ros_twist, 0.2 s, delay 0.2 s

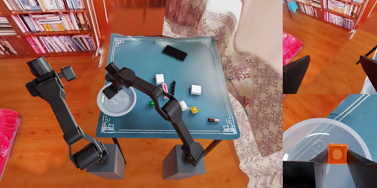R 378 177 71, 30 32 -90, 72 -70 -1, 27. L 294 435 284, 62 43 -65, 56 -83 -2, 86. Camera -146 33 920, 50 0 -87, 1 -100 1

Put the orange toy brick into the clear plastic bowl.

right_twist: {linear: {x: -0.002, y: 0.004, z: -0.091}, angular: {x: 0.00, y: 0.00, z: 0.00}}
right_gripper: {position: 0.021}
left_twist: {linear: {x: 0.000, y: 0.000, z: 0.000}, angular: {x: 0.00, y: 0.00, z: 0.00}}
left_gripper: {position: 0.086}
